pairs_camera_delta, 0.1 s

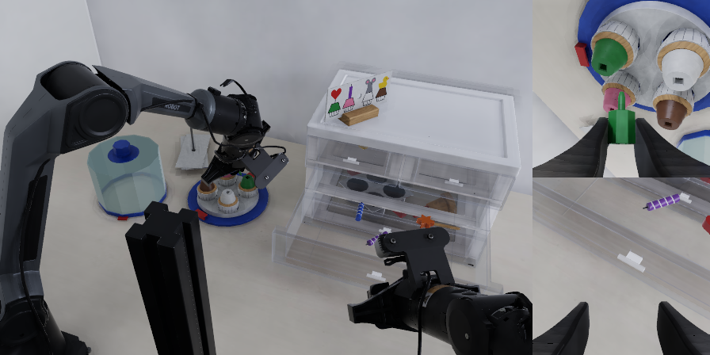R 172 161 615, -13 13 98, 98 -11 15, 46. L -64 -27 906, -13 28 95, -69 67 -29, 17. Camera 657, 0 -78 -62

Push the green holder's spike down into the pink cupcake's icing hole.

R: position x=+0 y=+0 z=+0 grip=+1 | L: position x=-6 y=-27 z=+20 rotation rx=+5.0 ry=-0.4 rz=+20.4 grip=-5
